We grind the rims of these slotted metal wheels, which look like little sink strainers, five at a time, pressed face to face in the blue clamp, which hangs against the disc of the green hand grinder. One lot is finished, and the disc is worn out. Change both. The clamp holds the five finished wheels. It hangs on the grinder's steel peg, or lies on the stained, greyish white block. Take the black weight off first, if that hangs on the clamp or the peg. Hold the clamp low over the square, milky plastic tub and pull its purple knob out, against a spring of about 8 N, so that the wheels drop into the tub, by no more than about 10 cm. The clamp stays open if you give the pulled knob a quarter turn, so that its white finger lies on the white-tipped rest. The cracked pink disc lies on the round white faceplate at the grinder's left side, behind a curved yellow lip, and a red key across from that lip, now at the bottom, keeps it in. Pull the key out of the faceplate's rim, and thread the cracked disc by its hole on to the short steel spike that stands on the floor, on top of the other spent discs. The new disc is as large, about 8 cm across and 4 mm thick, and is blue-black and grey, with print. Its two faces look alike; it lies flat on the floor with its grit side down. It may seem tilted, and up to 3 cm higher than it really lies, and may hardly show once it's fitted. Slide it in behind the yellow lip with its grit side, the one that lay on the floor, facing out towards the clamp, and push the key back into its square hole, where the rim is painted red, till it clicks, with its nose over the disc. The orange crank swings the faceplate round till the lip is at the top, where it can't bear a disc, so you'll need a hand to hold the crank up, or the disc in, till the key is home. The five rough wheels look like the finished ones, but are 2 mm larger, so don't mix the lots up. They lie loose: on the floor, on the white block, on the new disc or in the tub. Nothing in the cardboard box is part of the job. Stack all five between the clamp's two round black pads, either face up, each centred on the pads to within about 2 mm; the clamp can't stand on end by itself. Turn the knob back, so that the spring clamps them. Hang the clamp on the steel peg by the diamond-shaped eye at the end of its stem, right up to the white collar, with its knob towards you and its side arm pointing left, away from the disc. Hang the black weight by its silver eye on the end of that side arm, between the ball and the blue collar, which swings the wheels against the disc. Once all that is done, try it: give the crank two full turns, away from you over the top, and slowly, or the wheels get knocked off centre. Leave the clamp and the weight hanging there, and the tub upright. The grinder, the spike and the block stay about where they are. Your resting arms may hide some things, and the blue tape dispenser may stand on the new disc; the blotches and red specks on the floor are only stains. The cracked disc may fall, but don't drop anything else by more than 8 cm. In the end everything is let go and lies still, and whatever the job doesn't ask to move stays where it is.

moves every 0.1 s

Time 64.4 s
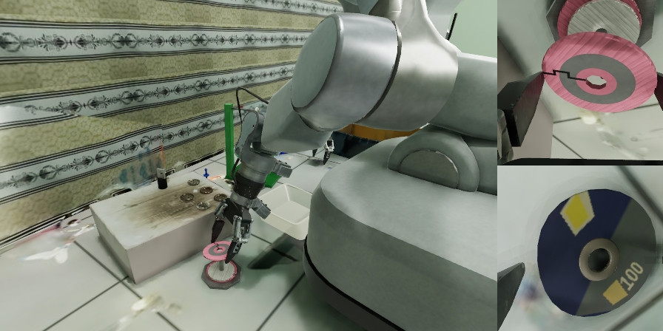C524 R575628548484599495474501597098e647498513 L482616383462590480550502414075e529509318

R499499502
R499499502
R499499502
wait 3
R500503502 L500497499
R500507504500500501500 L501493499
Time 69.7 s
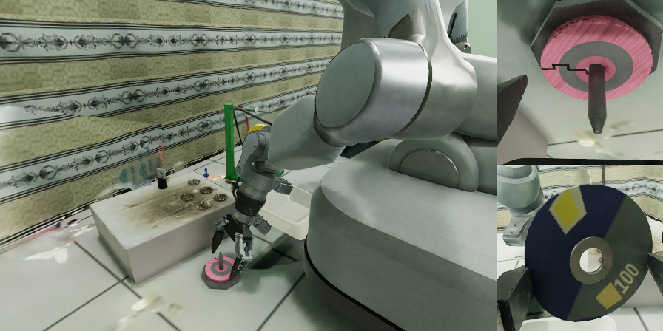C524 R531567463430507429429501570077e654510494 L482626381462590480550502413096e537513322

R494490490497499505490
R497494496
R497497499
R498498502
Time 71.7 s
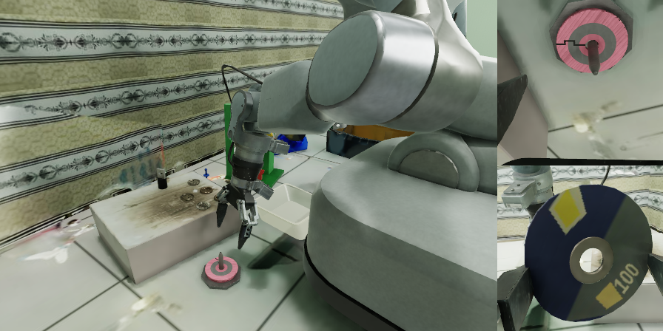C524 R530565461430503428428500570077e653512492 L488607386480596482555496416096e531509318

L504474536507492477500
L506473541507492473500
L500472542507493473500e392472511
L501473538505494471500e408471519
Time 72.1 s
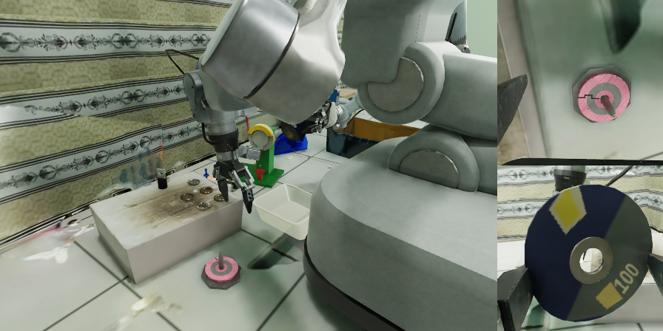C524 R530565461430503428428500570077e653512492 L494597403523597493559481422096e504506324

L501475540505494470500e430480529
L498478539504494472500
L502480539504493471500
L503480539504493470500e456486539
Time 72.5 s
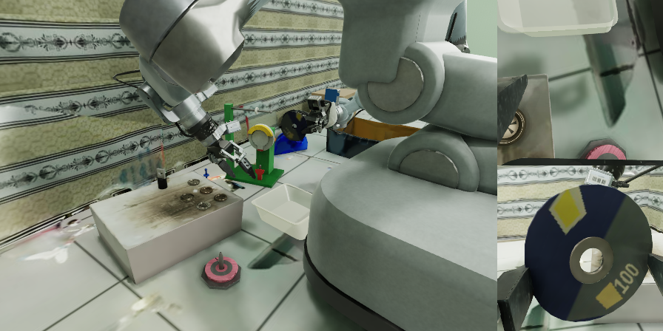C524 R530565461430503428428500570077e653512492 L499585422564577505553461424096e482500337

L502480538503492471500e459485541
L503481538503491472500
L509480539503489472500
L514480539502488472500e480493539
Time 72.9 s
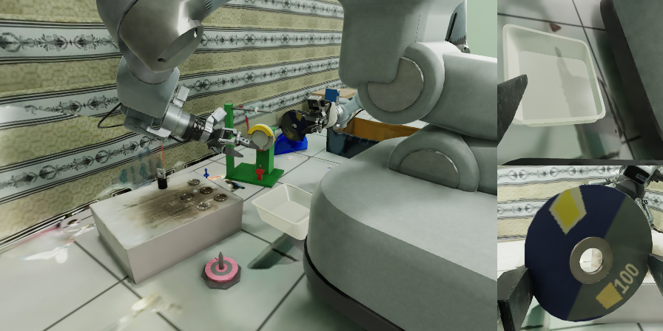C524 R530565461430503428428500570077e653512492 L504574440589541522543445428096e470497352

L518480534501487476500e492500523
L521483530500486479500
L524483523500486483500
L524487517499487488500
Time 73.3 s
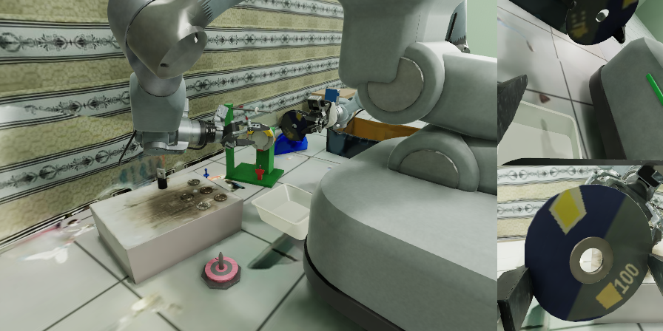C524 R530565461430503428428500570077e653512492 L512566453590516540540434436096e471499356

L517488509499491493500e503497486
L513491505500495495500e499495492
L508496501
L504499500
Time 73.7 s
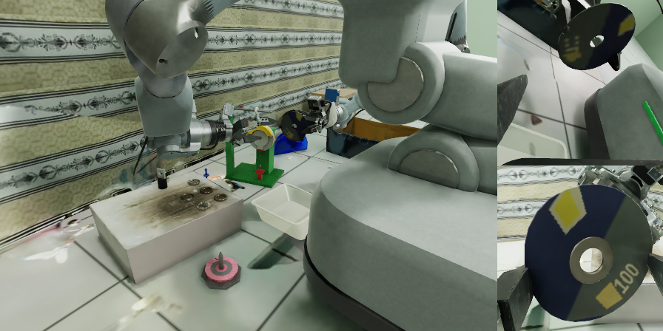C524 R530565461430503428428500570077e653512492 L516563455588510546540432439096e471499353

hold
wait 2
L506501501
L512502503
L523503506
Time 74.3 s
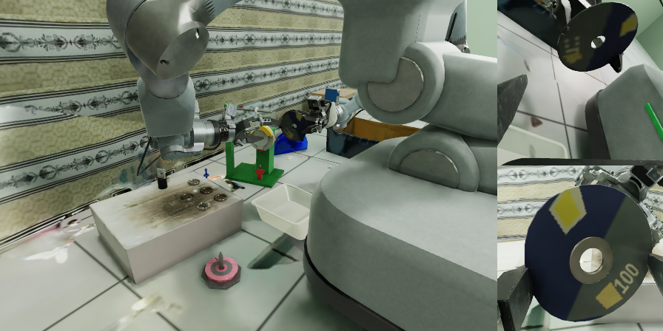C524 R530565461430503428428500570077e653512492 L519564456588511547541432439096e472499353

L531503509
L534503511
L531502511
L522501508e501503504
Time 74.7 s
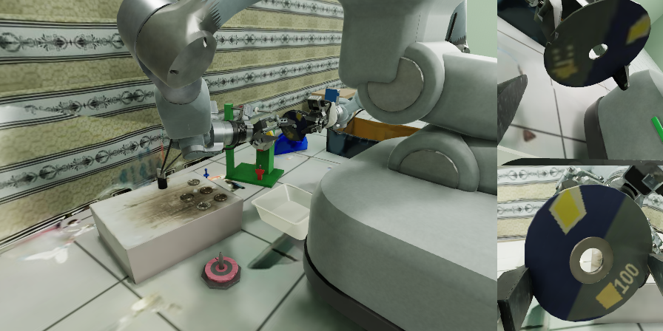C524 R530565461430503428428500570077e653512492 L531565461588510547541432439096e474502354

L514501505
L506500503
L502499502
L500500501500500501467
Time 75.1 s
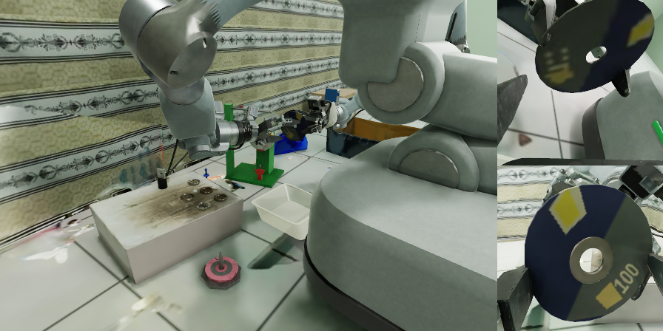C524 R530565461430503428428500570077e653512492 L533565462588510547540432439092e474503355

L500500501500500501467
L501499500500500500476
L501499499500500500486
L501499499500500500486
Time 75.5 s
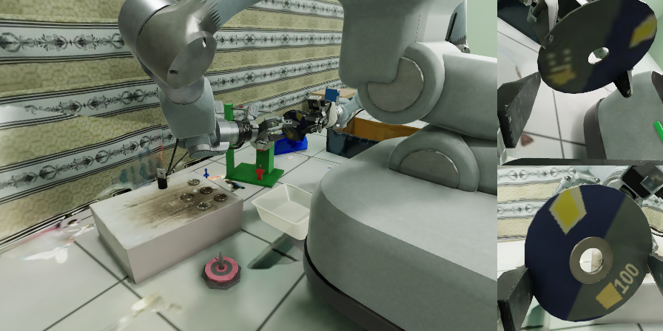C524 R530565461430503428428500570077e653512492 L533565462588511547541432439079e474503355

L501500499500500500486
L501500500
hold
R500500501500500500519
R500500501500500500519
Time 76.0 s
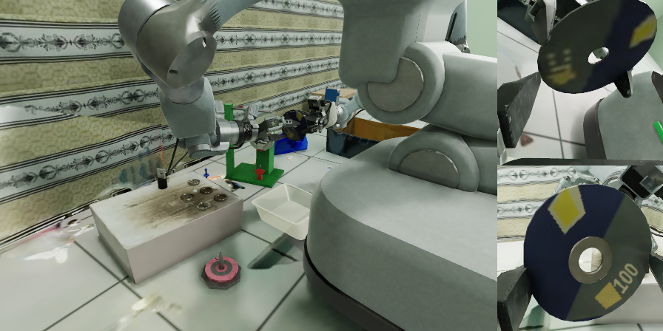C524 R530565461430503428428500570085e653512492 L533565462588511547541432439079e474502355

R502500503500500500516
R504500504500500500505
R511500511e506499494
R518499516e509497495
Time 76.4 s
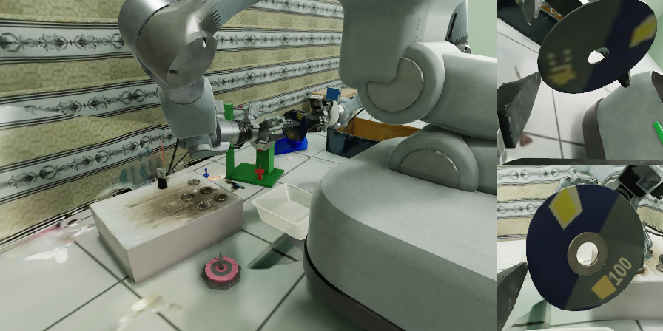C524 R533564464430503428428500570095e654511492 L534565462588511547541432439079e474502354

R516503521500503498500 L493500497
R514508522500504497500 L487499494
R504517523498508494500 L482503500501498504490
R495525524498511492500 L482506509502496507490
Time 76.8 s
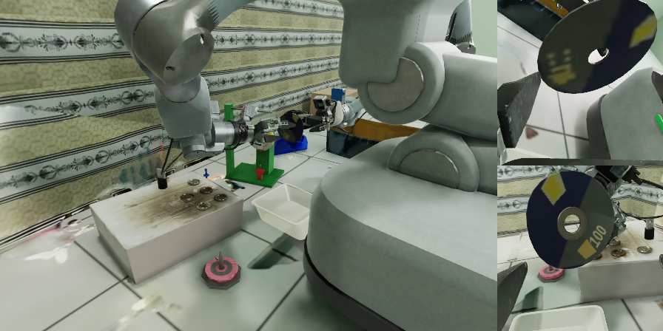C524 R536569474424506435435505576095e657510491 L529566461587513548544433440079e473501354

R489535527498516489488 L483511520504494511490
R486542530498519488488e500512479 L482515526506493514490
R486549531499521487472e499514474 L479519535507490518490
R484552532500523487478 L477523541508489520490
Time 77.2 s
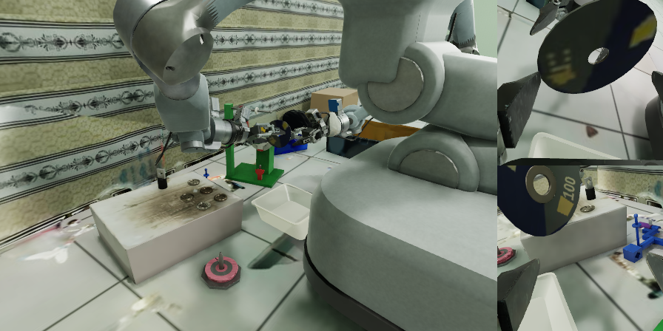C524 R529587488411521458461515591074e656514484 L521575473575529559565451442079e473502354

R485554530503524487465 L477524544509488522490
R484555526505524488476 L476527546509487523490
R485550519506522490474 L479523541509489521490
R486546516507521492485 L482520537508490518490
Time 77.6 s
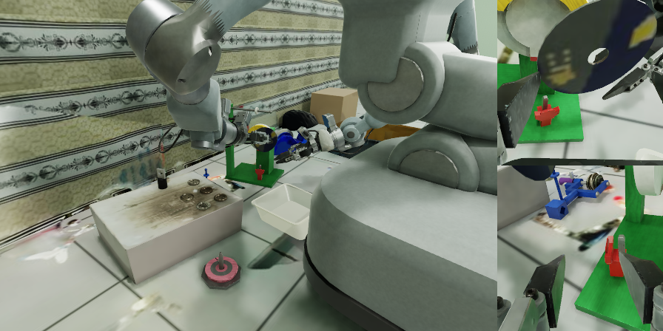C524 R523608500408537492496509599039e652520475 L511586491552541575585482451079e475505358

R489537511507517495491 L484518528506491514490
R491530506506514496500 L488516522504493512490
R495521504505509497500 L491511515503496508490
R496514499503506498500 L494506510502497505490
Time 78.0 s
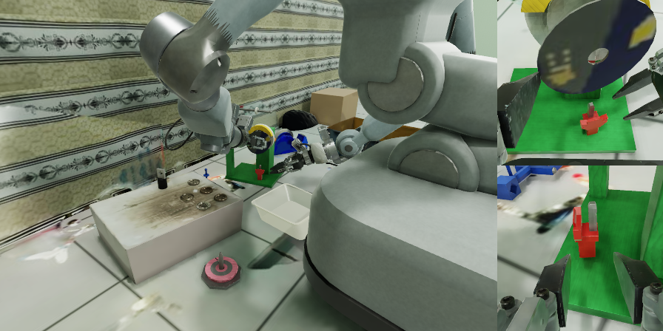C524 R519619503410542513514500599033e647524467 L506591499539543581590498457079e478509361

R499507499501503499500 L495504504501498503490
R499502497
R500501497
R500501497
R500500498
R500500498
R500500498
hold
R493504498 L504500508
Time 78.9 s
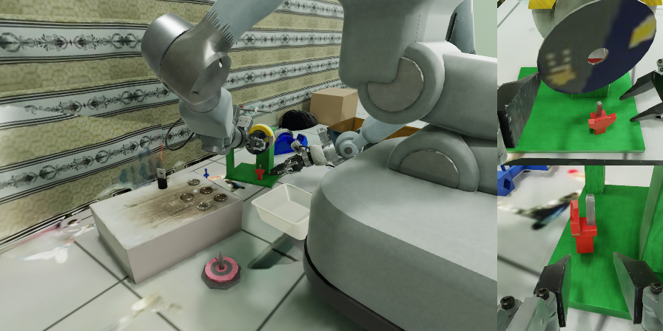C524 R519620503411543514516500599033e645525466 L506592500537544582591500458079e478510362

R485507499500499500500 L507501516
R475510500 L510501523
R471512504 L508501525
R478510503 L506501519
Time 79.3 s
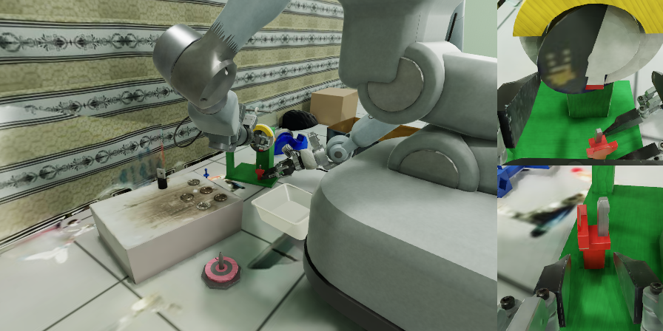C524 R511624503410542513515500599033e638528466 L510592507538543582591499458079e480512368

R487507503 L503500512
R496505502 L499499504
R497501500 L498496502
R498500500500499501474 L499493501
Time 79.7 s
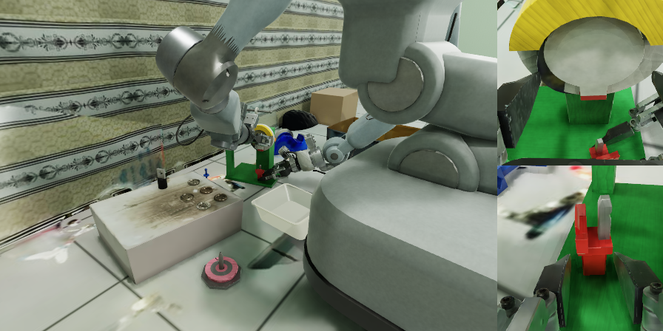C524 R508626503410543513515500599029e634529467 L511592510538544582591500458079e480513370

R498500500500499501474e499499508 L499492501
R499500501500500500482e500499508 L498492501
R499500501501500499492 L497493501
R500500501500500500492 L497495501
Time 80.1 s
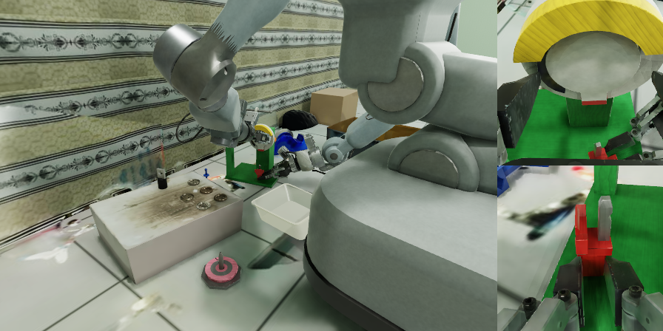C524 R508626503410543513514500599016e634529469 L511590510538544582591500458079e480512369

R500500501500500500492 L498497501
L498498501
L498498501
hold
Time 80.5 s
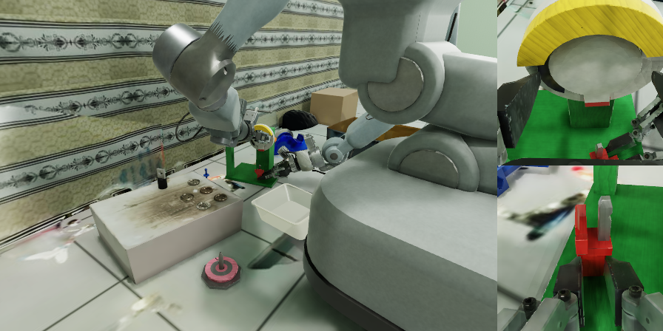C524 R508626503410542513514500599016e634529469 L510589510538544582591500458079e480512369

hold
hold
hold
hold
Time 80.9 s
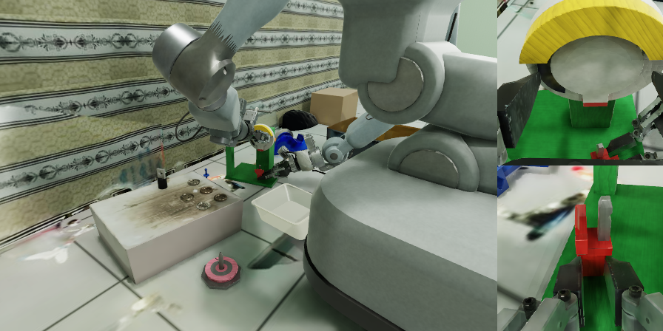C524 R508626503410543513514500599016e634529469 L510589510538544582591500458079e479512369

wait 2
R500494501
R500488501500501500490
R500482506500507501490
R500481511500513501490
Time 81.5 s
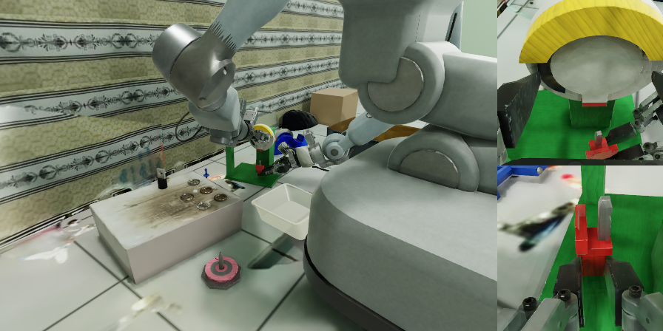C524 R508622506412543519521499598016e637528467 L510589510538544582591500458079e479512369

R500480512500515501490
R498480510499515501490
R498485507499511501490
R498489504500507501490e503499497
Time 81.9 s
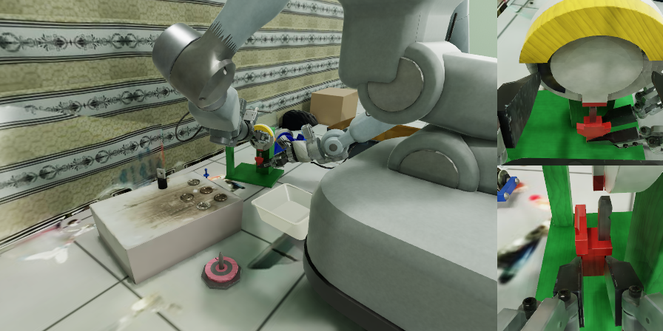C524 R508616511417543535539500592016e639528461 L510589510538544582591500458079e479512369

R500495503500503501490e503499503
R499498499
R499498499
hold
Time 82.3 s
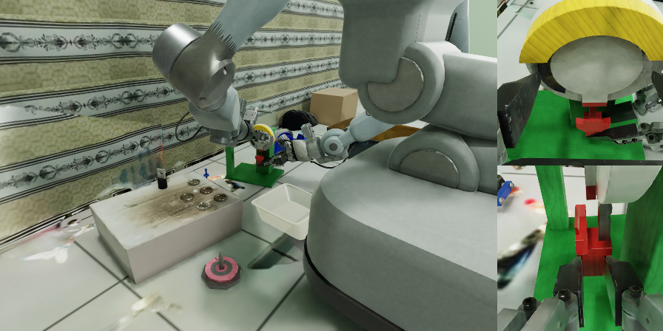C524 R508615511417543536540500592016e640528462 L510589510538544582591500458079e479512369

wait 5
R501499499
R501496499
R501495500
R500494501e505497507
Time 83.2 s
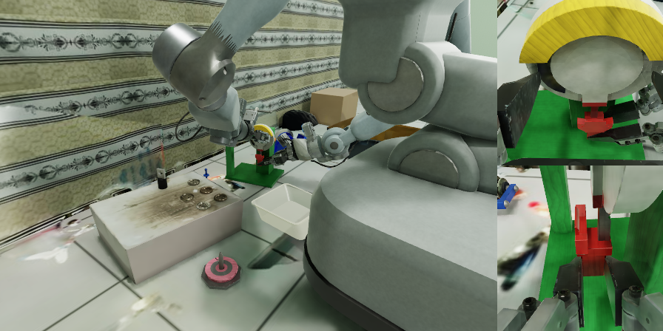C524 R508613511417542536540500592016e641528462 L510589510538544582591500458079e479512369

R500494502e505497507
R499496500
R498497500
hold
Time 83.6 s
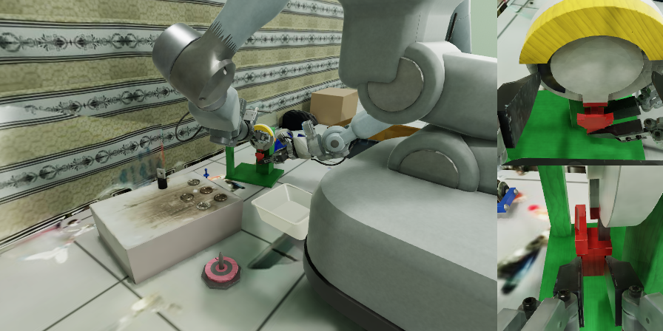C524 R508612511417542536540500592016e642527463 L510589510538544582591500458079e479512369

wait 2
R500496500500500499490
R500491501
R500488500501500499490
R500489500
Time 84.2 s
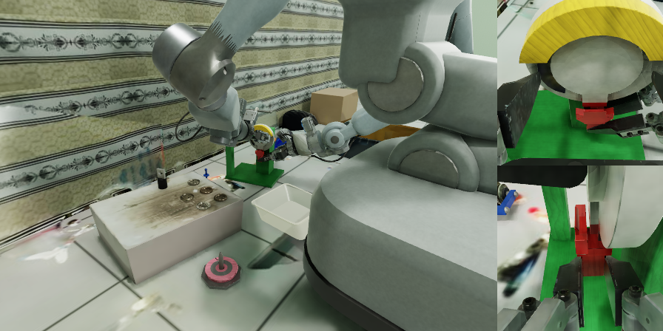C524 R509609511418544536540499592016e644526464 L510589510538544582591500458079e479512369

R500491500
R500492500
R499494501
R498496501
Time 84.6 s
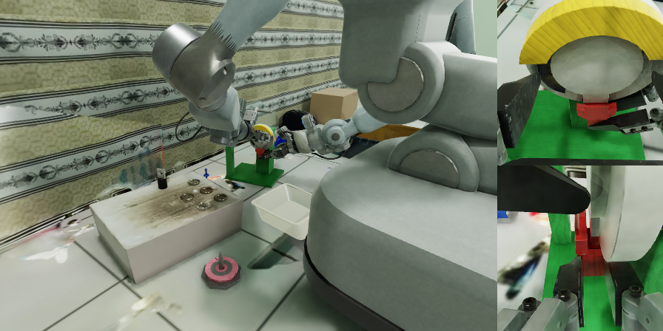C524 R509607511418544536540499592016e645526464 L510589510538544582591500458079e479512369

R499498501
R499498501
R499498501
R499498501
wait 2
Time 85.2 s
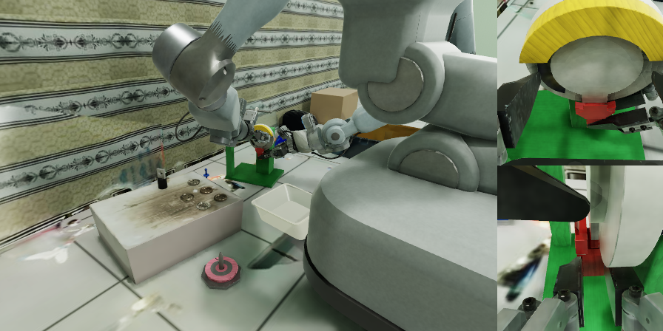C524 R508607511418544536540499592016e645526464 L510589510538544582591500458079e479512369

hold
R500501500500500499514
R500501500500500499513
R502501499500500500511 L500501500500500500516
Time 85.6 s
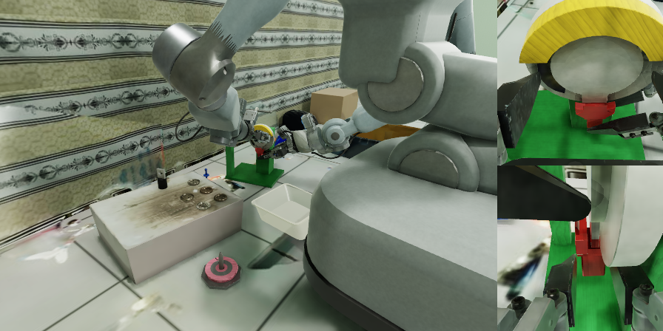C524 R508607511418544536539499592026e645526464 L510589510538544582591500458080e479512369

R504501499 L500501500500500500516
R511501496 L500500498500500500513
R517501493 L500499497
R516501492 L496495491
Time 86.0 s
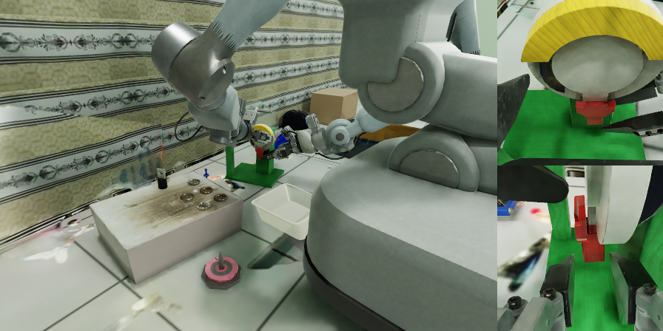C524 R512607509418544536540499592028e648524463 L510589509538544582591500458093e479511367

R513501494 L494492485
R507500497 L490490477500501500500
R504501499 L490488473500502501500
L487495478498506508500
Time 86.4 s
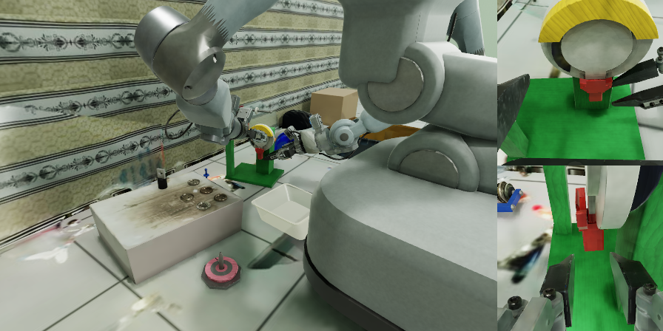C524 R515606508417544536539499592028e650523462 L505586500538546580590502456093e475507361

R501501499 L489502486497511513500
R501502499 L484507492496516518500
R501502499 L478513491494519522500
L472514493493520525488
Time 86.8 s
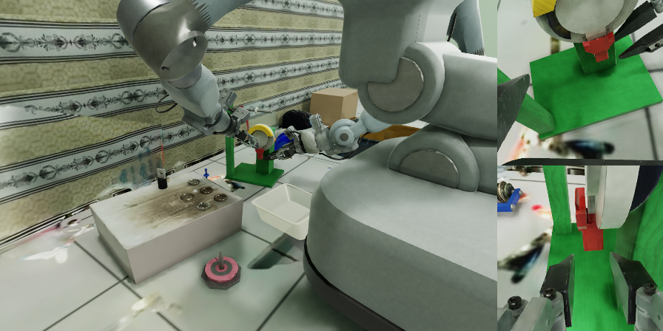C524 R515607508418544536540499592028e650523462 L498589495541562567573521435092e469500365

L472514495493521525488
L473513498493521524480
L471514499492520524486
L470515500492520525479
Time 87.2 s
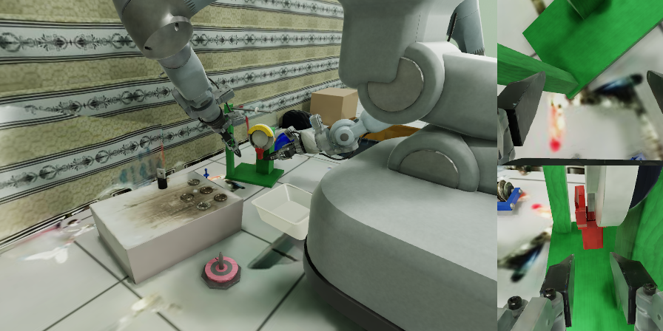C524 R515607508418544536540499592028e650523462 L489594494535579550545532417073e463494375

L470515501492521525486
L470516501491521524480
L469516502491521524486e500493536
L470517503491521524480e503496535
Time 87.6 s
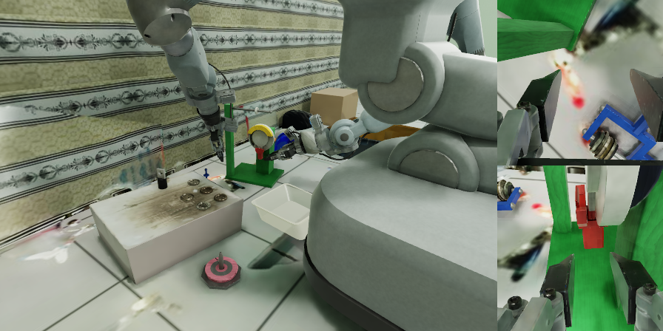C524 R515607508418544536540499592028e650523462 L476601494516594531505530405050e461490389

L471518503491521524486
L472519502492521524489
L471520501492520524495
L476519499492518521500
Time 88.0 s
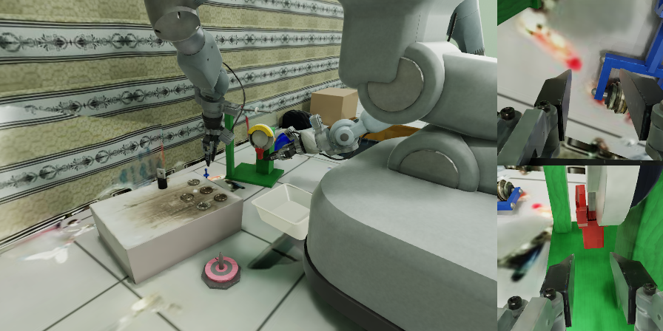C524 R515607508418544536540499592028e650523462 L463609495486597518465512407035e464488404

L480516500493516518500
L485511499495510512500
L490508499497507508500
L494504500499504504500
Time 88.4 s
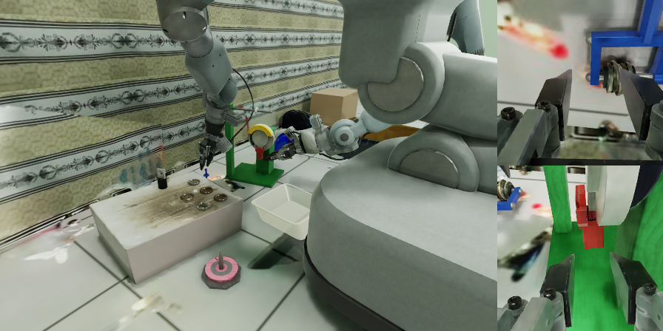C524 R515607508418544536540499592028e650523462 L458613496473595515451500413035e466489411

L498502499
L499501500
hold
hold
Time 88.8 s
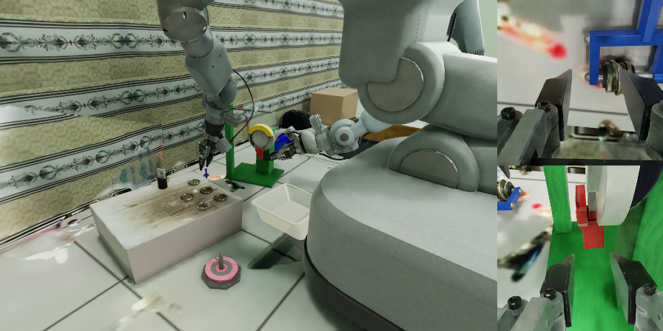C524 R515607508418544536540499592028e650523462 L458613495473595515451500413035e467489411

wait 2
L497509501500499499500
L493517502500499497500
L489530502500499496493
L485538503500498497493
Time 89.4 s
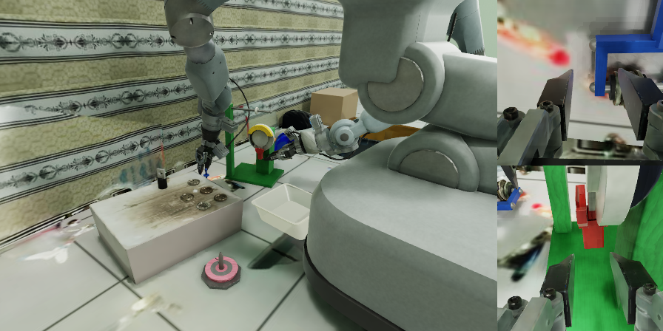C524 R515607508418544536540499592028e650523462 L456621498477596516450503413031e470492414

L487532500499498499495
L489523498
L493511498
L498505498
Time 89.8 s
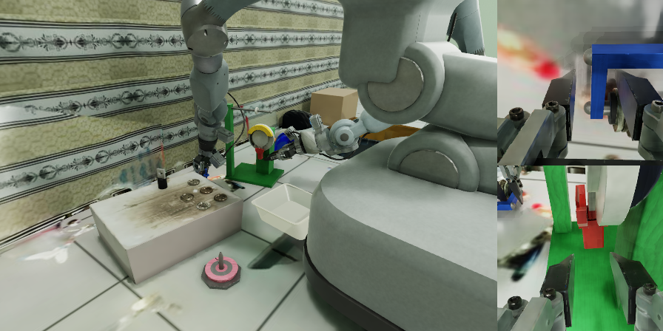C524 R515607508418544536540499592028e650523462 L453628498477596515452503412029e476496418

L499502498500500500471
L500502499500500500471
L501502498499500500482
L501502498499500500491
